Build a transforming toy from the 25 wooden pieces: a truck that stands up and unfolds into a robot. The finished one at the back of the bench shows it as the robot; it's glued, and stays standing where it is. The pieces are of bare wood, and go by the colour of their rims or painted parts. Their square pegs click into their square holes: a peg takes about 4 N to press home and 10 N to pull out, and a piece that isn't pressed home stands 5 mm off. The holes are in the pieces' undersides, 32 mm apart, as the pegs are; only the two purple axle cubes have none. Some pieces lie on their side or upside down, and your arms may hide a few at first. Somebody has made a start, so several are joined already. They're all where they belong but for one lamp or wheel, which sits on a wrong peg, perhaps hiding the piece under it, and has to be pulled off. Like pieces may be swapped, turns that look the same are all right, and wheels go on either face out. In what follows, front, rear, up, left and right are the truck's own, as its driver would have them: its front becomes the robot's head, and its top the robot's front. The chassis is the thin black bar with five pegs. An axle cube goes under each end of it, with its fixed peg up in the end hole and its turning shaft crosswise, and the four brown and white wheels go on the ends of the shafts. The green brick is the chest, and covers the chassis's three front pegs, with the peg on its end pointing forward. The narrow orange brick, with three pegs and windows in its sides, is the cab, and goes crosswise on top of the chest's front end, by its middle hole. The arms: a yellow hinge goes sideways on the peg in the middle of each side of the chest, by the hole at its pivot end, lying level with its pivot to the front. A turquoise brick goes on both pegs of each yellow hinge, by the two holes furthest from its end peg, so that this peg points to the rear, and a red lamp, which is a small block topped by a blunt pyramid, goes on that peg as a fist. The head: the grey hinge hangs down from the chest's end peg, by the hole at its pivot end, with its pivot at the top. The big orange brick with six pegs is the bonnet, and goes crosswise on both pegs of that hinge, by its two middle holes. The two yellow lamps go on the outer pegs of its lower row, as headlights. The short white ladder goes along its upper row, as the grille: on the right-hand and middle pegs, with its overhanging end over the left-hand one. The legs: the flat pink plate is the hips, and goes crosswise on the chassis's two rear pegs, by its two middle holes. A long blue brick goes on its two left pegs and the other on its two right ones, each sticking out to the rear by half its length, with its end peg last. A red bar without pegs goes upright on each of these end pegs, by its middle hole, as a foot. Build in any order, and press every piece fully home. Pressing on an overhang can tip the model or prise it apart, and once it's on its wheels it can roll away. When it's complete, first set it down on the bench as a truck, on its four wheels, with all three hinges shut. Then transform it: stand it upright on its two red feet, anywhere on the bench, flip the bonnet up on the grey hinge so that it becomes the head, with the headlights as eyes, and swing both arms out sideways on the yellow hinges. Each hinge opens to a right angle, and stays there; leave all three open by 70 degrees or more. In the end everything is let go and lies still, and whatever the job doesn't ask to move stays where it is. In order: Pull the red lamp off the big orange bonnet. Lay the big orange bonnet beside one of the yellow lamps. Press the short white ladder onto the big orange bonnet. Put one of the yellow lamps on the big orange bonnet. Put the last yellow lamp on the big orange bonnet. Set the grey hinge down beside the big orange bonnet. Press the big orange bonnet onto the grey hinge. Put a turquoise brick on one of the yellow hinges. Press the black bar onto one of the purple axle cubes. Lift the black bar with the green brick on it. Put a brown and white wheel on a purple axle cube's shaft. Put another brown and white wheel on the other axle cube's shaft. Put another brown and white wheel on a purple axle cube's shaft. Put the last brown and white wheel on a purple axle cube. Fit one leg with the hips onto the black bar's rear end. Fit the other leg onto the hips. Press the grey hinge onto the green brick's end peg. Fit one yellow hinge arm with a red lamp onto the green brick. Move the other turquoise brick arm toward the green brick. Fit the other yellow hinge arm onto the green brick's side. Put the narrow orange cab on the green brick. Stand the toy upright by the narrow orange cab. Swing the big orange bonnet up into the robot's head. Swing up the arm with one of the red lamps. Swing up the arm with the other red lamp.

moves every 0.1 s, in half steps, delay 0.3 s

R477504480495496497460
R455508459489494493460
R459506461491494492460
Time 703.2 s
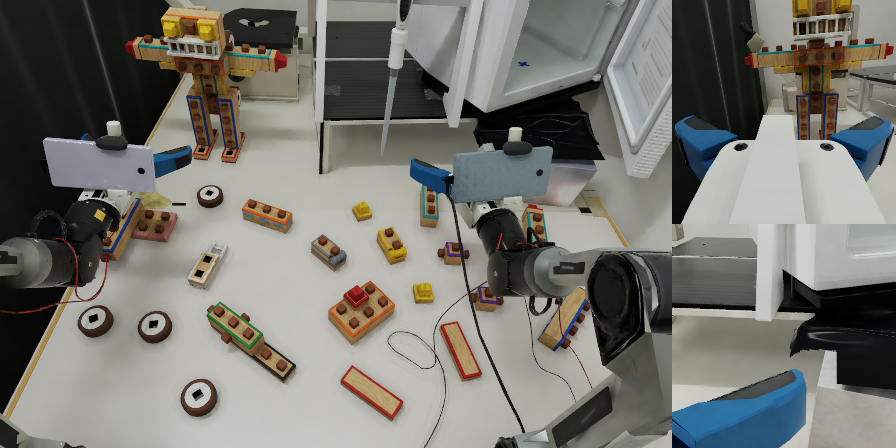C548 R559634411492513599600497509143 L421633417503500600600507497144

R457504455491492492460
R456504448491490492460
R447506440488488491465
R445512434488486491481
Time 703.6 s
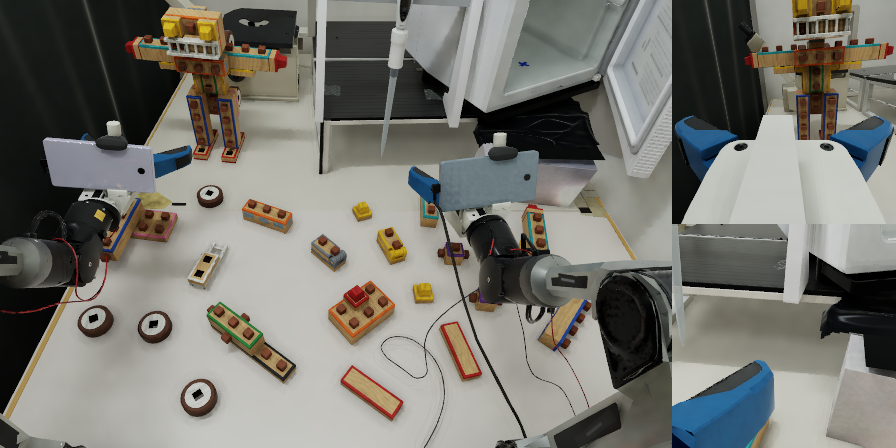C548 R553637406489519598599495513086 L421633417503500600600507497144

R447516432487486493494
R448516431488486494500
R467508455492490496500
R471510454492490496500
